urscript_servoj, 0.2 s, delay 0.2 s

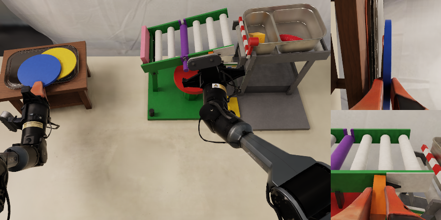R joints 30 108 -72 72 -34 -75, 514 -148 243, 96 -9 -26, -1 -95 31, 15. L joints 10 113 -42 -1 -63 -90, 483 359 175, 99 15 -4, 4 0 100, 8. Camera -2 -8 849, 51 -1 -86, -2 -100 0
servoj([0.5211, 1.8858, -1.2515, 1.2632, -0.5887, -1.3148]) # right
rq_move(218) # right
servoj([0.1724, 1.9686, -0.7263, -0.0186, -1.0960, -1.5694]) # left
rq_move(235) # left

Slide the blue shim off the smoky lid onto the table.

rq_move(255) # right
servoj([0.1723, 1.8073, -0.5912, -0.0191, -1.0403, -1.5661]) # left
rq_move(255) # left
